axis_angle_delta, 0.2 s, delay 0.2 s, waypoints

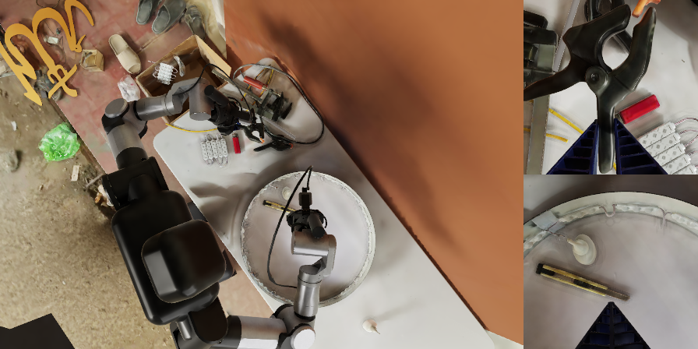R 408 -52 164, 15 39 -91, 93 -36 0, 0. L 324 331 125, 34 -27 -90, -63 -78 0, 16. Camera 269 1 1474, 4 9 -99, 91 -41 0

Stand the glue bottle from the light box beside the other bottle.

right position: -0.8 2.3 0.1; rotation: 0.34 0.17 0.93 0.3; gripper: 3.8
left position: -0.2 0.0 -0.2; rotation: 0.47 0.37 -0.80 0.8; gripper: 0.0
